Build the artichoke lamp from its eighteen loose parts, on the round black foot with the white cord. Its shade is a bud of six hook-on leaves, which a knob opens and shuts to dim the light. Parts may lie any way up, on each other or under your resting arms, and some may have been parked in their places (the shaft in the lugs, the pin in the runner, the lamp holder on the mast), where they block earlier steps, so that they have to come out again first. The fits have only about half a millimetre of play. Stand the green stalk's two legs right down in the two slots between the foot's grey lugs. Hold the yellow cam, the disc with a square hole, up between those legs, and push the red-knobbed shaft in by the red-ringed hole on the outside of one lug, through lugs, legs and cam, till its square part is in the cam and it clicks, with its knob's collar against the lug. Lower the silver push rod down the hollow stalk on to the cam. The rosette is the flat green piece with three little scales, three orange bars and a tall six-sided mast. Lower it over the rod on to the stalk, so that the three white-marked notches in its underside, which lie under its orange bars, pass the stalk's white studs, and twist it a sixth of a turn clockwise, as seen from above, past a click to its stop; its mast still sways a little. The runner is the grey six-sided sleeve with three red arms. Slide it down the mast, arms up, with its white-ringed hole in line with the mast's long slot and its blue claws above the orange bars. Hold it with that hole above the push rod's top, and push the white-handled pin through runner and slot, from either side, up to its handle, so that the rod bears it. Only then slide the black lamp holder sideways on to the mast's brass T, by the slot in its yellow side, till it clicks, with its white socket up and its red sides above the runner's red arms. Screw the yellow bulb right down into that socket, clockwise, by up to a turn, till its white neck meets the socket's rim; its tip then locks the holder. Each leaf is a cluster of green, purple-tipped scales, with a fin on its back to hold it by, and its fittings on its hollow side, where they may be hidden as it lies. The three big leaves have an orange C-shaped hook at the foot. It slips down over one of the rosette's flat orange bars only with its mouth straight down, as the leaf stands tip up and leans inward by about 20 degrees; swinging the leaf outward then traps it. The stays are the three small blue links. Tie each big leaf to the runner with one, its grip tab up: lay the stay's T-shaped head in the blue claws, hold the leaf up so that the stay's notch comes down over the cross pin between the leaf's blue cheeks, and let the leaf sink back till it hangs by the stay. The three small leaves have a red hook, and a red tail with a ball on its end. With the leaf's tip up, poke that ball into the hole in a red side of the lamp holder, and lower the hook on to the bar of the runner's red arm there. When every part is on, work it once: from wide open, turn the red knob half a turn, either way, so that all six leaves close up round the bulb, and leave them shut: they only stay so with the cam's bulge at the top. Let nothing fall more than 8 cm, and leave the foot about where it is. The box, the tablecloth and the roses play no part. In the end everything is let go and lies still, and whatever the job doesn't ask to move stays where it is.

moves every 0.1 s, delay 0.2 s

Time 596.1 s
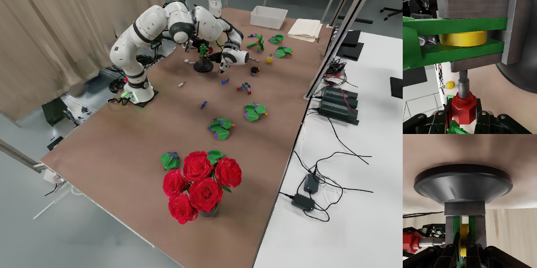C553 R507696577426533559438500422012e475598495 L521696598587542473465590526033e477577693

L499498504
L499498504
L499498504
L499498504
L499498503
L500498503
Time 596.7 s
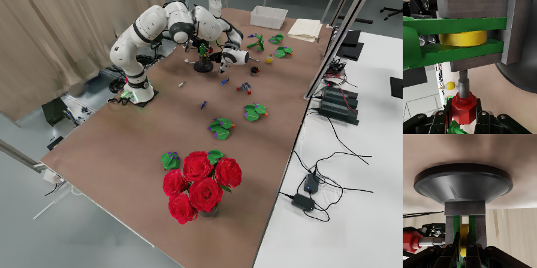C553 R507696577426533558438500422012e475598495 L521696598586542472465590526033e477576694

L501497502
L501497502
L501497502
L501497502
L501497502
L501497502
L501498501
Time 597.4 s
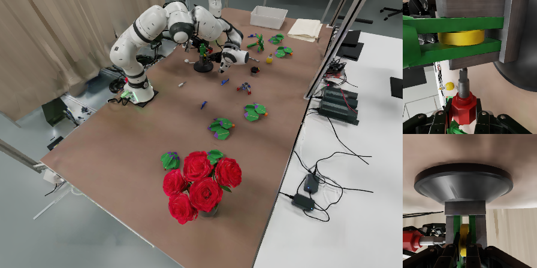C553 R507696577426533559438500422012e475598495 L520696598586543472464590526033e477576694

L502498501
L502498501
L503499502
L503499502
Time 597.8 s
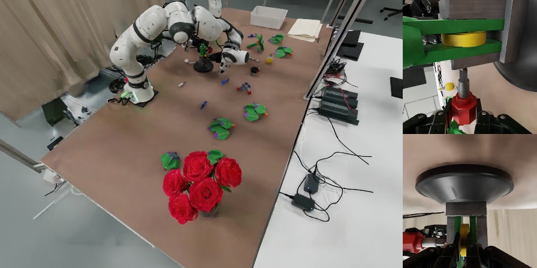C553 R507696577426534559438500422012e475598495 L520695598586543472464590526033e478575694

L504499502
L504499502
L504499502
L504499502
L504499502
L504499502
L504499502
L503500502
L503500501
L502501501
hold
